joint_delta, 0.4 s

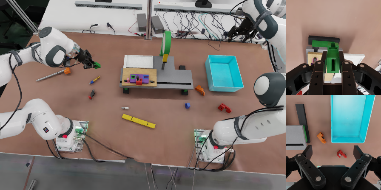R joints 0 2 -5 -93 0 91 -5, 549 -569 427, -8 -1 -100, 3 -100 0, 87. L joints -44 -36 25 -153 2 136 -124, 399 344 311, 20 -31 -93, 97 22 13, 23. Camera -163 -22 1113, 41 2 -91, 7 -100 1

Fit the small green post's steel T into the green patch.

R500500500500500500500501 L414763398716457420415478
